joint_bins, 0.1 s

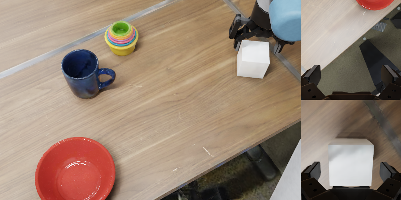R joints -218 -75 119 -134 -90 -1, 470 -444 78, 0 0 -100, -60 -80 0, 85. L joints -204 -116 117 -89 -90 18, 325 252 311, -2 1 -100, -67 -74 1, 85. Camera 111 59 793, 44 -25 -86, -50 -87 0

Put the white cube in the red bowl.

128 131 129 125 128 128 254 128 128 128 128 128 128 255
